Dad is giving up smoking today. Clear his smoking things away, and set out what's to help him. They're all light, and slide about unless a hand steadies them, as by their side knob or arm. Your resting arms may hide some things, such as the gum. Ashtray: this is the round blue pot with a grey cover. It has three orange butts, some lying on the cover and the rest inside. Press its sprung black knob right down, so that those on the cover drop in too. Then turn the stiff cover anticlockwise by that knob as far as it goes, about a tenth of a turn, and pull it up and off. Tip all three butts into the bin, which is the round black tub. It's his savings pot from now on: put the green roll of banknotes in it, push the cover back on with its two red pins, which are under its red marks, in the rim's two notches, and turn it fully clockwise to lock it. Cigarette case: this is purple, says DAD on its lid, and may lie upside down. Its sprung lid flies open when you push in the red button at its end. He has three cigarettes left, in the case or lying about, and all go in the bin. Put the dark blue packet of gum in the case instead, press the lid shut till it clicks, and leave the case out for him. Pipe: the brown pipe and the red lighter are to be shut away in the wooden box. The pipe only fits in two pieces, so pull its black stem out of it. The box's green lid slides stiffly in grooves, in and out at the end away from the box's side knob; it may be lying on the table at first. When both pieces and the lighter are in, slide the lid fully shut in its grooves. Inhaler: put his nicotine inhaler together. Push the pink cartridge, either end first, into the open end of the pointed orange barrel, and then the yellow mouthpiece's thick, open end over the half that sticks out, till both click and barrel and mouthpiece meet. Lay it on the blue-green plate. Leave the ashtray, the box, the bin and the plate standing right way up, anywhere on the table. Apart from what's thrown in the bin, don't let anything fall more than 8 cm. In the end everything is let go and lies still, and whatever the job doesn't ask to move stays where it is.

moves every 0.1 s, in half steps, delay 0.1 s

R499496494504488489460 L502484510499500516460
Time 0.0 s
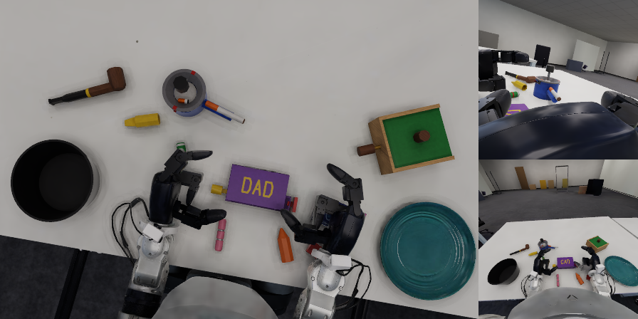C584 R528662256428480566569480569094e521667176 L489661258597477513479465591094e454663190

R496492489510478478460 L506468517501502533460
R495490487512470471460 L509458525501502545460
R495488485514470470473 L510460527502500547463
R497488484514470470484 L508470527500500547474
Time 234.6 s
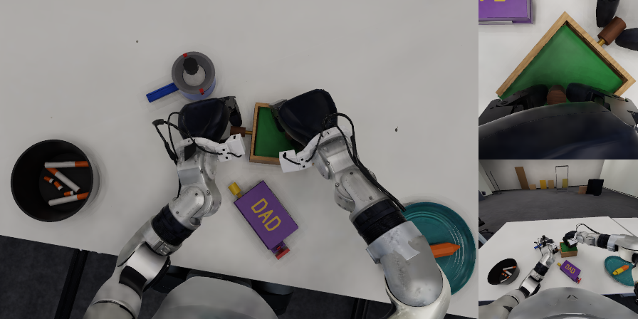C584 R522670281485598485441503580018e552620227 L497679283549587494511500599017e460656228

R481496498
R485496499
R485496499
R485496499501494504490
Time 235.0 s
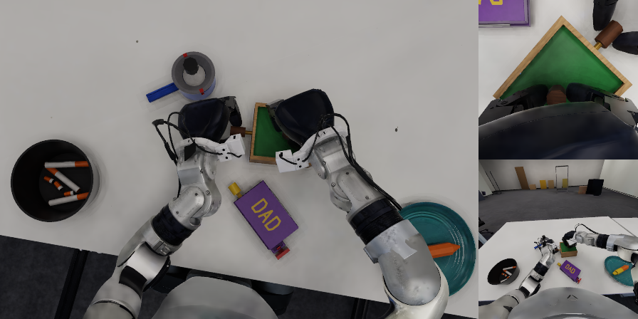C584 R521670281485598485441503580018e552620227 L497679283549587494511500599017e460656228

R485496497501494504490
R485496499
R487496499
R490496500
R492498500
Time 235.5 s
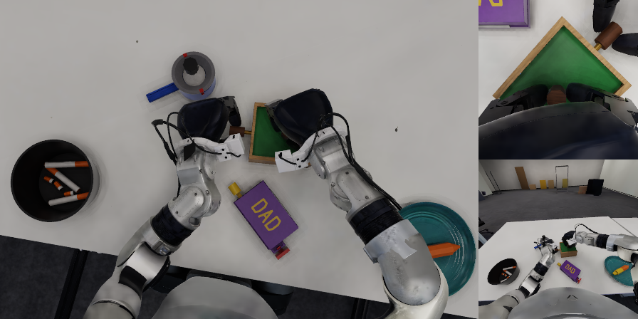C584 R520670281484598485440502580018e552620227 L496679284549587494511500599017e460656228

R494498499
R496498499
R496498499
R496500499
R496500499
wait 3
R498500498500500500530 L502498500500500500531
R498500498500500500530 L502498500500500500531
R498500500500500500523 L502498500500500500525
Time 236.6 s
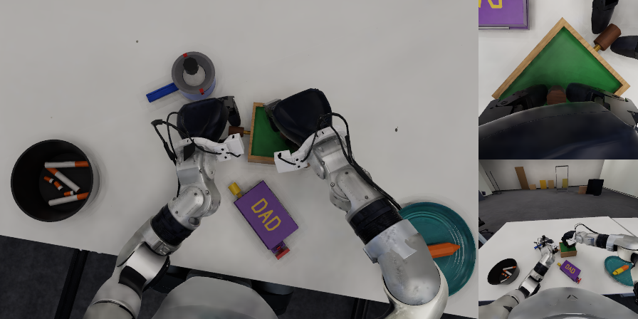C584 R518669281482597485437501578023e552620227 L497679283549587494512501599022e460656228

R524502507501508494516 L489500504501496504517
R534478507501512494511 L478478503500496502512
R529456500499506496508 L472454502502498502509
R532444487498506502506 L454442493504498497507
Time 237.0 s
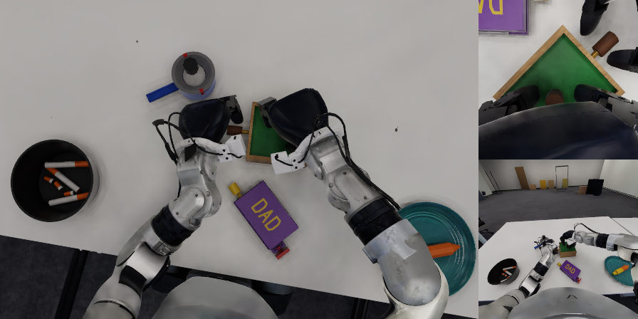C584 R518667281483598486438500578037e552619227 L497677283549587493512501599037e459656228

R532446475497504507505 L439446484505498495506
R540454465498506509505 L428458478507498492505
R539464463498504509505 L432466479505498493505
R534472466496502509505 L439472484505498493505
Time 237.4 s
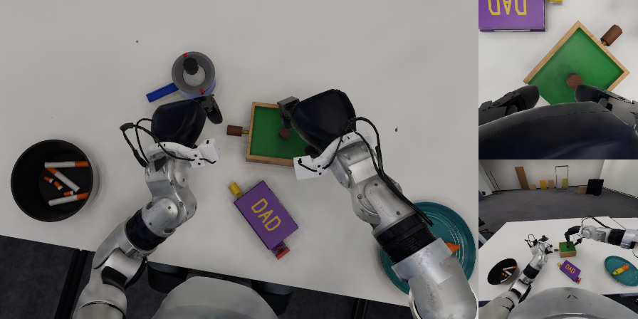C584 R526658277480597486441499581038e558614222 L486669280551586496512498599038e450656228

R518482478497500507505 L463482491503500493505
R515484483499500506505 L468488492501498494505
R517486484499502506500 L468490492501498496505
R519484484499504504500 L463490491501496496505
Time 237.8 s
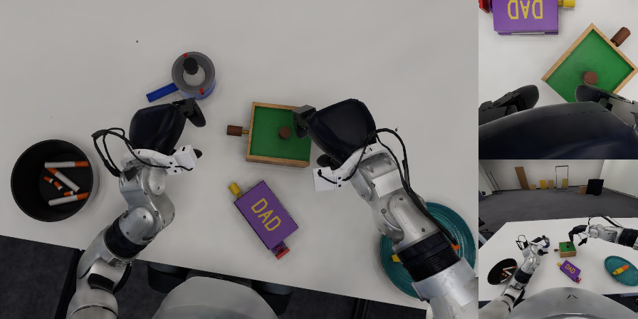C584 R530654273475596485442497581039e562612217 L480665278553584497513495599038e444656225

R514486487 L470492492501498496505
R512490489498502502500 L472494496499498496505
R512492491 L475494497500498498505
R511492492499502504500 L477496497500498498505
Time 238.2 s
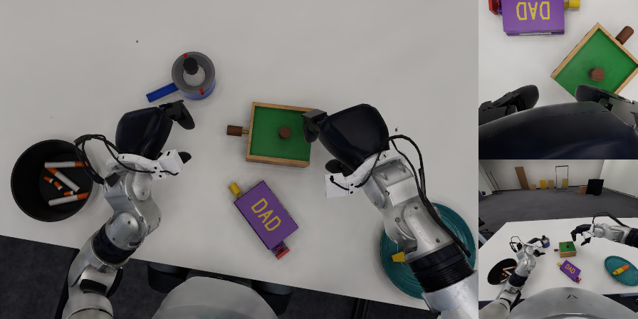C584 R532652271474595485443497582039e564611214 L476664277555584498513494599038e441656223

R510492490 L476496495500498498505
R510492490 L476498495500496498505
R509494492 L481498498500496498505
R504496497 L485500499498496498505
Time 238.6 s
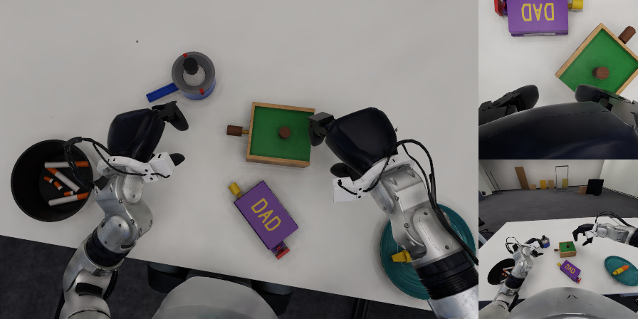C584 R534651270472595485444496583039e565610212 L474663276556583499513493599038e439656222

L488502501498498500505
L490504500498498500505
L490504500498498500505
L490504500498496500505
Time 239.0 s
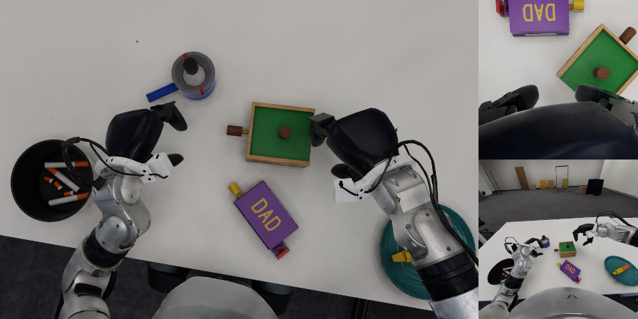C584 R534651269472595485443496582039e565610211 L473662276556583499513493599038e439656221

L492502502498496500505
L494502501500498500505
L496502501500498500505
L498500500500500500505
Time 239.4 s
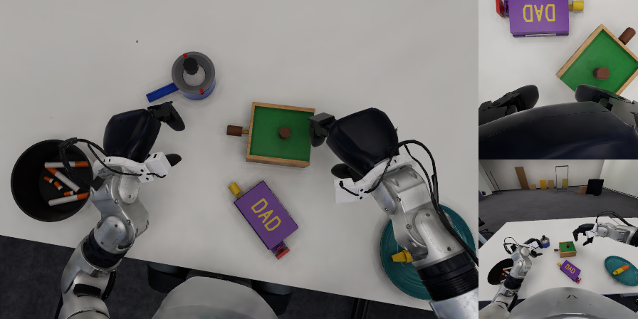C584 R534651269472595485443496582039e565610211 L472663276556583499512493599038e439656221

L500500500500500500505
L500500500500500500505
L500500500500500500505
L500500500500500500505
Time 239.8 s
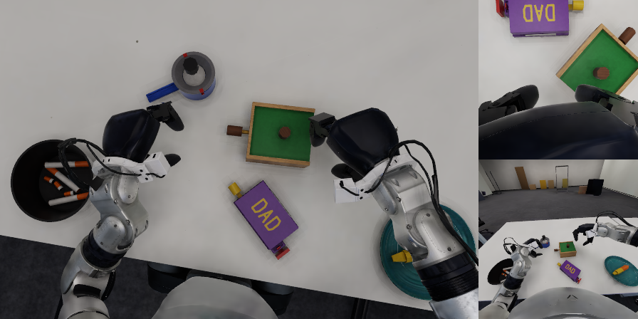C584 R534651269472595485444496582039e565610211 L472663276556583499512494599038e438656221

L500500500500500500505
L500500500500500500505
L500500500500500500505
hold
